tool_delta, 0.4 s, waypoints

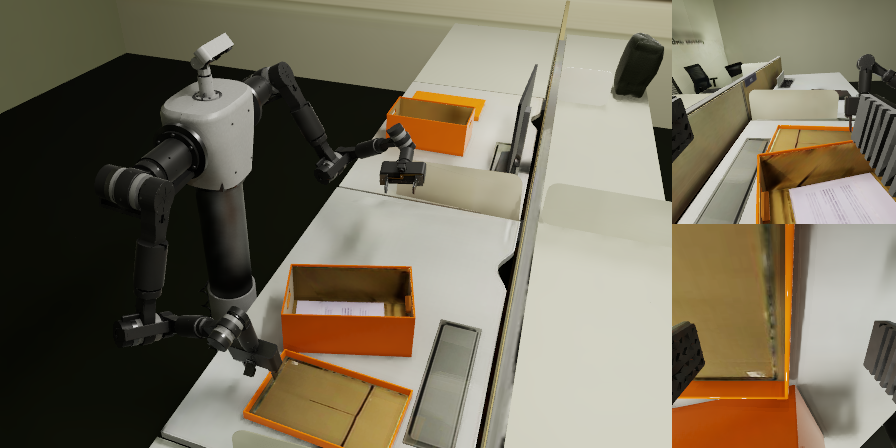R -212 1293 1156, 11 96 24, -92 1 39, 80. L 199 952 1587, -19 0 -98, -98 8 19, 80. Camera 1380, 0 56 83, 100 0 0

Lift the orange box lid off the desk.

R501507565499500500500 L500500500
